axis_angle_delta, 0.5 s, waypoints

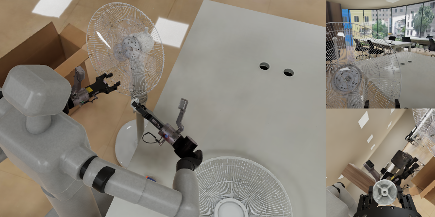R 367 -75 255, 6 96 27, 57 19 -80, 49. L 439 124 197, 96 -26 -9, -26 -96 1, 55. Camera -286 -682 1505, 46 34 -82, 59 -80 0

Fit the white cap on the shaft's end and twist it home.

right position: 0.0 0.0 0.0; rotation: 0.77 0.41 0.49 0.1; gripper: 0.7
left position: -7.3 -11.4 6.2; rotation: 0.23 -0.43 -0.87 49.6; gripper: 5.4
